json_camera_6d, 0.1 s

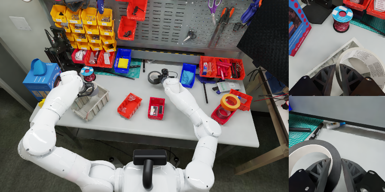R 124 -155 1300, -15 -34 93, 98 -15 10, 18. L -386 -46 1114, -15 7 99, 95 -26 16, 8. Camera 1089, 1 -55 -84
{"right": {"position": [0.124, -0.155, 1.300], "rotation": [-0.104, -0.930, -0.354, 0.984, -0.149, 0.103], "gripper": 0.018}, "left": {"position": [-0.386, -0.046, 1.114], "rotation": [-0.268, -0.963, 0.027, 0.952, -0.260, 0.162], "gripper": 0.008}}

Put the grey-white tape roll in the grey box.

{"right": {"position": [0.124, -0.154, 1.292], "rotation": [-0.109, -0.929, -0.353, 0.982, -0.156, 0.107], "gripper": 0.000}, "left": {"position": [-0.385, -0.040, 1.120], "rotation": [-0.309, -0.951, 0.021, 0.938, -0.302, 0.169], "gripper": 0.000}}
